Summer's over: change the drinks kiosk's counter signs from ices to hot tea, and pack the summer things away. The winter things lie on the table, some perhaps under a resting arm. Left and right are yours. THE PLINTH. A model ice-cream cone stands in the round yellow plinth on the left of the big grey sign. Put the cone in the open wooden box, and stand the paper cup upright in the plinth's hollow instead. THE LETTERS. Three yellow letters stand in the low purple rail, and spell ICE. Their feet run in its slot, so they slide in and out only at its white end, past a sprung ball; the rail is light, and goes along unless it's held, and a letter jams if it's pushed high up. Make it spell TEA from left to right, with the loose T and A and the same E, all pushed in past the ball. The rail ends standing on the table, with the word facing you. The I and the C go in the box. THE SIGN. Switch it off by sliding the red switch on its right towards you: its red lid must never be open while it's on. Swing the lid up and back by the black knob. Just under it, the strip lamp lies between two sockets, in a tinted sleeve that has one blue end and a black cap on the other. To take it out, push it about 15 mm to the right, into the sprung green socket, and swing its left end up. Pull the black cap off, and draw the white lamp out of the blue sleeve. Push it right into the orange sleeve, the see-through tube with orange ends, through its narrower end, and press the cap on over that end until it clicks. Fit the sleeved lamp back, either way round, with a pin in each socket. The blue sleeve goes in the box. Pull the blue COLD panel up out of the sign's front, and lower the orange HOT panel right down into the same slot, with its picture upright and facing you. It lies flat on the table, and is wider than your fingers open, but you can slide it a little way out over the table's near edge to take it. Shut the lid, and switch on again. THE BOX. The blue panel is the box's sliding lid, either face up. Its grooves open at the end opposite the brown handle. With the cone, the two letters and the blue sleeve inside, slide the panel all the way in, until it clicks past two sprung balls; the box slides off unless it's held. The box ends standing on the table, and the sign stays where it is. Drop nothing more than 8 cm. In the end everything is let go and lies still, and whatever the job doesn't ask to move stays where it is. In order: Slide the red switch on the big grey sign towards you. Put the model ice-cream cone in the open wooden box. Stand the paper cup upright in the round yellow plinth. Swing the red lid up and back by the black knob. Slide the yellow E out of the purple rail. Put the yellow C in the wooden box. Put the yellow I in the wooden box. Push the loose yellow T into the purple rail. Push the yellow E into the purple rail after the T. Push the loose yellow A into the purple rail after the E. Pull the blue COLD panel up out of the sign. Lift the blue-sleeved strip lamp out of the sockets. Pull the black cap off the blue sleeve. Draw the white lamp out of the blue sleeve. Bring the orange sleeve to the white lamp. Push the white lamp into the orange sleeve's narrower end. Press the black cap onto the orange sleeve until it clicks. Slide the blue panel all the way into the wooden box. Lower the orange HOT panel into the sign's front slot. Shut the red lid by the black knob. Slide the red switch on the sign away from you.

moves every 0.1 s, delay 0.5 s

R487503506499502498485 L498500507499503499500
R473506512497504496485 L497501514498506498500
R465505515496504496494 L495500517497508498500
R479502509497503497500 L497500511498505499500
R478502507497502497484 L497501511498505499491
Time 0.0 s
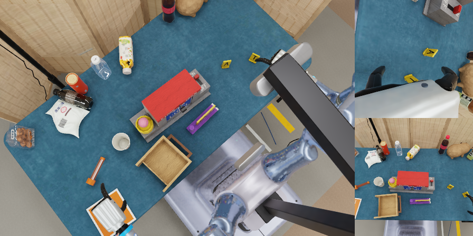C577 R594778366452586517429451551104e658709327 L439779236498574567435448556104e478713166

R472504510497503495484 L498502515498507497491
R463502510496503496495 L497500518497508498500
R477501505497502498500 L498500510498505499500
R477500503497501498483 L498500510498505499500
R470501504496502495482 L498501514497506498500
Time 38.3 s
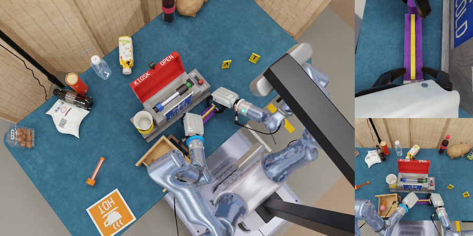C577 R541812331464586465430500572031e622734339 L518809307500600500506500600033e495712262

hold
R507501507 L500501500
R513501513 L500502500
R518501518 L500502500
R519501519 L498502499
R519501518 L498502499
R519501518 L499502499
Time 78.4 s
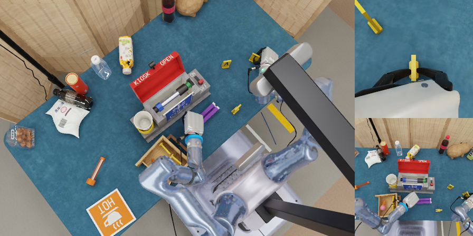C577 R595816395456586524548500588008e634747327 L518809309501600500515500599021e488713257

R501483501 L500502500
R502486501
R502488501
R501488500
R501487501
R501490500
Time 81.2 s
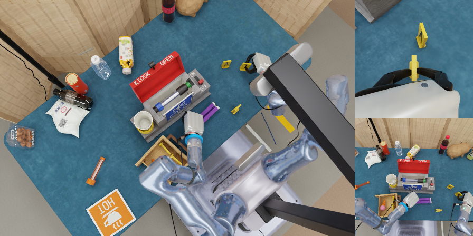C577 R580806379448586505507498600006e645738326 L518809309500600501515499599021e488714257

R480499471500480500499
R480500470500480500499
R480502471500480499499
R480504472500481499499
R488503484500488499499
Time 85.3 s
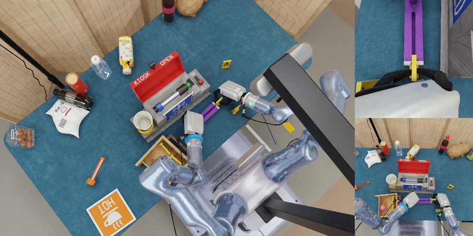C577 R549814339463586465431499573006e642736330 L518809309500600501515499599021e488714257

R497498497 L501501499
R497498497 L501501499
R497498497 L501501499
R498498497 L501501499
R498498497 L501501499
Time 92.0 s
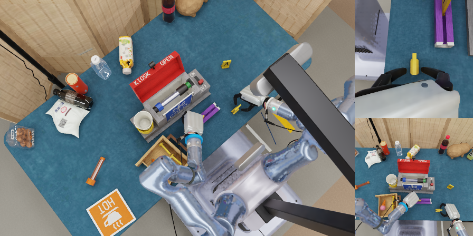C577 R572811333464587466432500573028e658725323 L518809309500600501515499599021e488714257

R498500500501500500492
hold
hold
hold
R500491500
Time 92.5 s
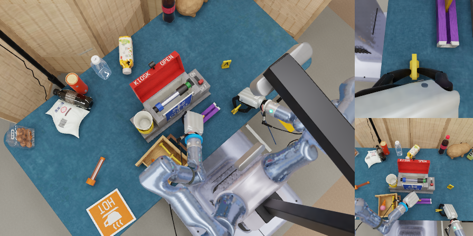C577 R571816332464587466432500573008e657729322 L518809309500600501515499599021e488714257

R500482500
R500470501
R501463502
R500476503
R501492502
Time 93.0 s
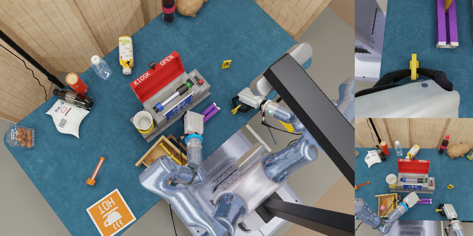C577 R570815332464587466432500573006e657729322 L518809309500600501515499599021e488714257

hold
hold
hold
hold
hold
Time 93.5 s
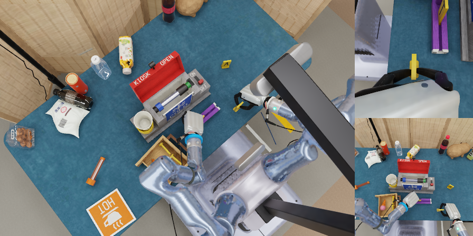C577 R571803332464587466432500573006e659721324 L518809309500600501515499599021e488714257

hold
R489502511499500501499
R479505521
R472505526500499502499
R472507520
R475509515
R479508510499499500499
R483507509
R488504506
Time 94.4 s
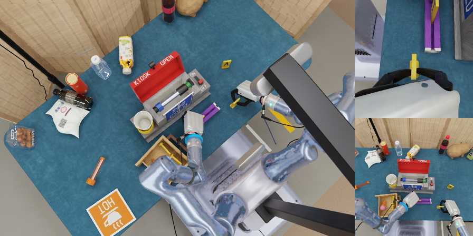C577 R566804338463586466432500573006e655721327 L518809309500600501515499599021e488714257

R493506500
R495508497
R496509496
R496508497
R497507497
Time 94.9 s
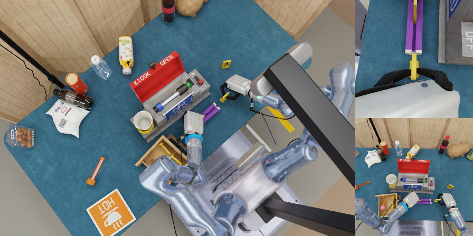C577 R556808345463586465431500572006e646725333 L518809309500600501515499599021e488714257

R496506497
R496507497
R497505498
R498502498
hold
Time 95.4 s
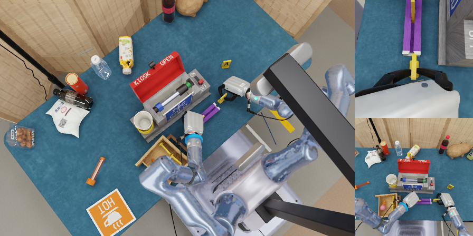C577 R554812344463586465431500573006e644728333 L518809309500600501515499599021e488714257

hold
hold
hold
hold
hold
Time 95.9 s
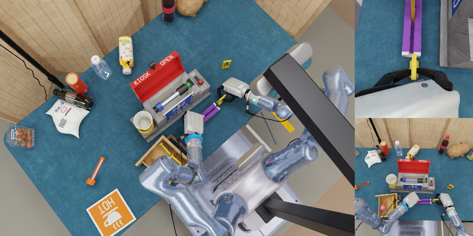C577 R553814343463586465431500573006e643731332 L518809309500600501515499599021e488714257

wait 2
R501500497499501500499
R501500495499503500499
R501500493499504500499
R499501493499503501499
R497501494
R497501496
R496500496
R495500495
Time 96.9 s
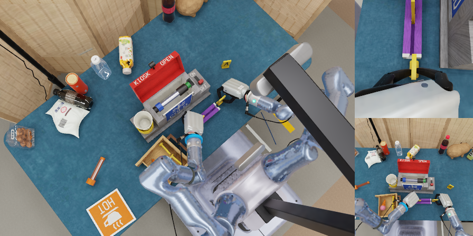C577 R553814342462586465432500574006e643732332 L518809309500600501515499599021e488714257

R495500495
R495499495
R493499495
R493498495
R494498495
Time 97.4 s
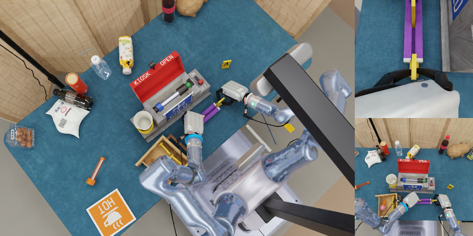C577 R552814339461585466434500575006e642734331 L518809309500600501515499599021e488714257

R494499495
R494499494
R495499496
R498499498
R499499499
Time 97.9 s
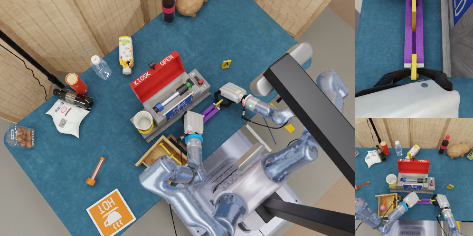C577 R550814338461585466434500575006e641736331 L518809309500600501515499599021e488714257

hold
hold
hold
hold
hold
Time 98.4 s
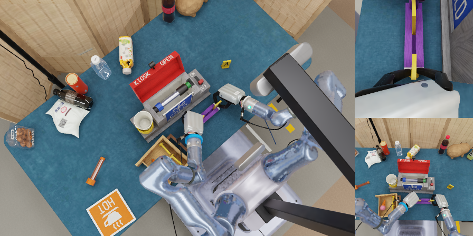C577 R548814336461585466434500575006e639738331 L518809309500600501515499599021e488714257

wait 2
R492499493
R485499487501500499499
R480499483
R481500484
R482500484
R482500485501500499499
R484500487
R487500489
R493500495500501500527
R497500499500500500527
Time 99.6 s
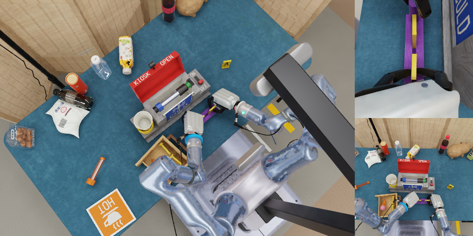C577 R541814330462586466434500575006e633743330 L518809309500600501514499599021e488714257

R498500498500499500516
R501502501500500500505
R501502502
R502503503
R503503503
